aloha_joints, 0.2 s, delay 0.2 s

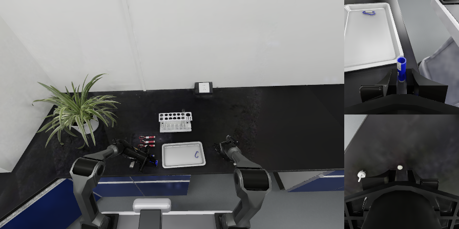R joints -2 104 -54 -18 34 57, 345 -349 26, 22 -19 -96, 71 71 3, 19. L joints -11 116 -61 -60 61 -52, 294 71 46, -16 -74 -65, -98 17 6, 12. Camera -56 -58 921, 63 2 -77, 0 -100 -3
[-0.191, 2.032, -1.067, -1.051, 1.072, -0.910, 0.14, -0.031, 1.818, -0.944, -0.309, 0.595, 0.988, 0.22]

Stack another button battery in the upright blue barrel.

[-0.191, 2.032, -1.067, -1.051, 1.072, -0.910, 0.00, -0.027, 1.870, -0.942, -0.315, 0.594, 0.995, 0.23]
